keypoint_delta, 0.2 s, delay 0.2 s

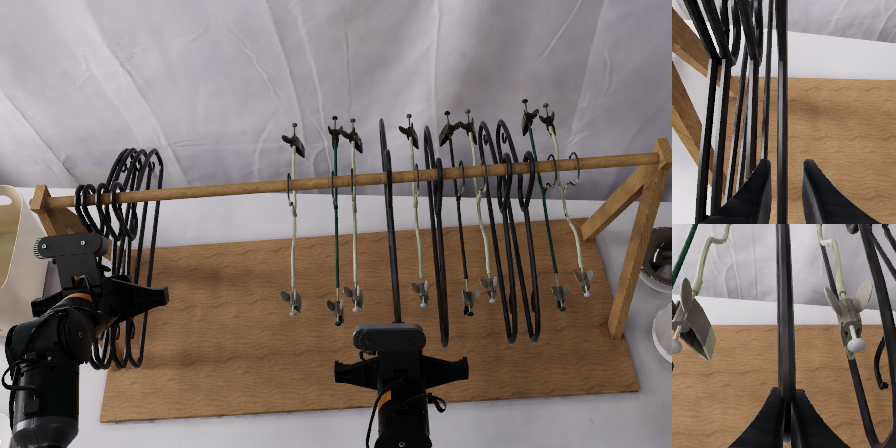R 21 822 373, 2 45 89, 100 -2 -1, 4. L -350 761 428, -6 72 69, 100 2 7, 16. Camera 1075, -6 83 56, 100 8 0

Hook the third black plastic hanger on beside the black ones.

R502481497504497501495498501 L500500499496500500505500500
